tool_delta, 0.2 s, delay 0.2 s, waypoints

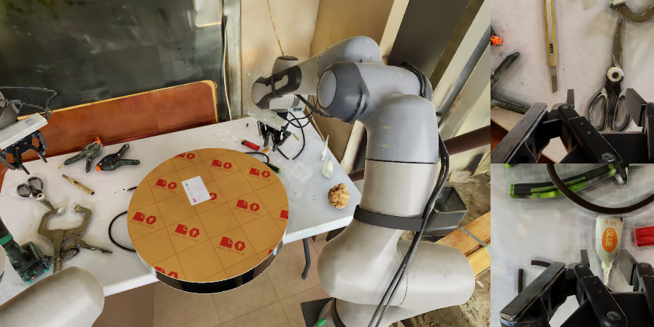R 100 837 870, -11 98 -15, -78 1 63, 38. L -669 745 680, 11 99 -8, -55 -1 -84, 57. Camera 865, 0 73 68, 100 0 0

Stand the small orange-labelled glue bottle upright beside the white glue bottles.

R494505510499499498499 L500500500501499501499
